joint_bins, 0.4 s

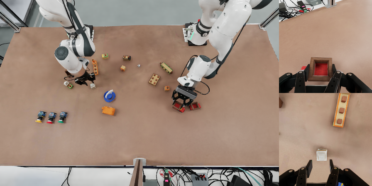R joints 67 13 -44 -143 21 153 162, 442 -364 74, 1 0 -100, -40 92 -1, 46. L joints -14 35 -8 -132 4 208 10, 613 273 62, 58 -31 -75, -51 -86 -4, 55. Camera 826 28 928, -33 -2 -94, 0 100 -2

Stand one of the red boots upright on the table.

128 128 128 128 128 128 128 131 127 135 129 132 128 132 129 41
